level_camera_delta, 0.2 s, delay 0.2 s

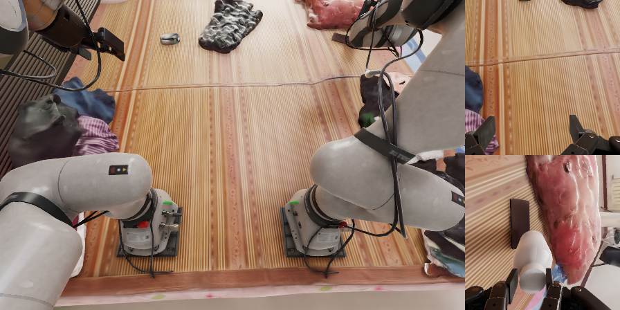R 633 474 879, 32 62 72, 25 -79 56, 38. L -339 332 441, 1 89 45, 100 0 -4, 89. Camera 712, 0 91 41, 100 0 0

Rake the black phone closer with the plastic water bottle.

R530501573499500500462
